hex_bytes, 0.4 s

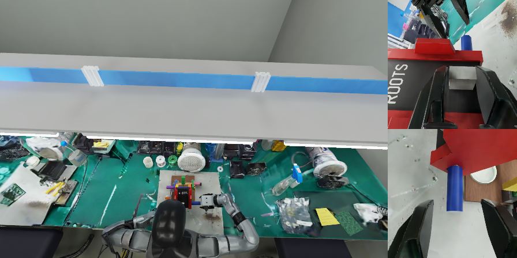R 64 976 260, -72 69 9, -4 -17 98, 44. L -44 967 229, 90 25 35, 1 80 -59, 26. Camera 1090, 2 76 64, 100 -2 0

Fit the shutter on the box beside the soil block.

8017FF8007E87FC7EC78E7FE79980681A80980CFFF
